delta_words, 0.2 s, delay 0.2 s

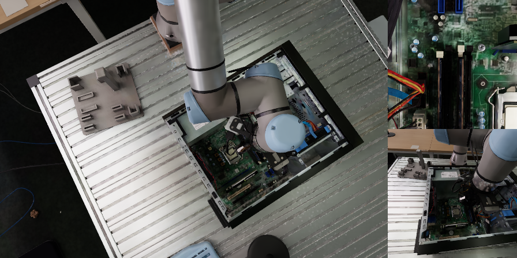R 176 821 80, -3 100 4, -85 -1 -53, 3. Camera 885, 0 99 14, 100 0 0

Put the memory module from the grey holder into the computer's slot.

R right 1 down 5 near 2 tipaway 0 close 2
